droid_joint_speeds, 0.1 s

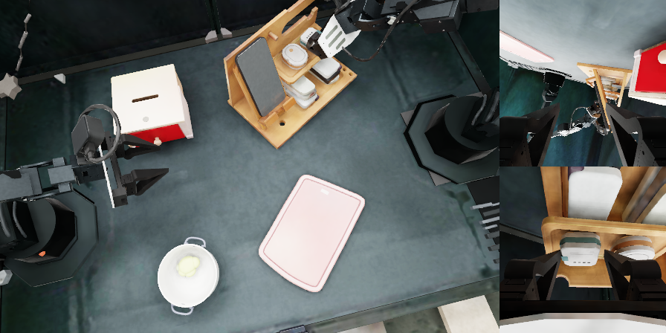R joints -46 -10 46 -19 18 25, 273 -209 93, 49 37 -79, -61 79 0, 51. L joints 16 -34 75 22 -20 -32, 57 174 121, 13 -91 -39, 95 23 -22, 55. Camera -181 22 665, 32 -3 -95, -22 -97 -5

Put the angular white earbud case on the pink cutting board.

[0.00, 0.00, 0.00, 0.00, 0.00, 0.00, 0.08, 0.00, 0.00, 0.00, 0.00, 0.00, 0.00, 0.00]
